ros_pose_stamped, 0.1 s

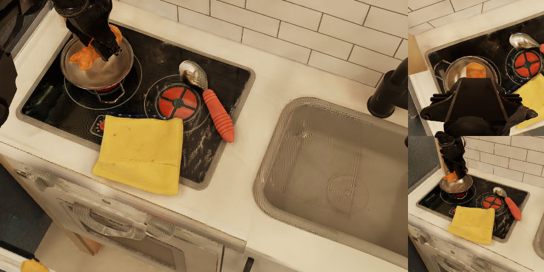R 342 109 137, 19 -7 -98, -31 -95 1, 28. Camera 33 -168 666, 41 17 -90, 39 -92 0
pose: {position: {x: 0.3422, y: 0.1088, z: 0.1374}, orientation: {x: 0.982, y: -0.157, z: 0.100, w: 0.019}}
gripper: {position: 0.0282}

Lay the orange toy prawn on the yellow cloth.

pose: {position: {x: 0.3213, y: 0.0810, z: 0.1373}, orientation: {x: 0.985, y: -0.136, z: 0.104, w: 0.014}}
gripper: {position: 0.0117}
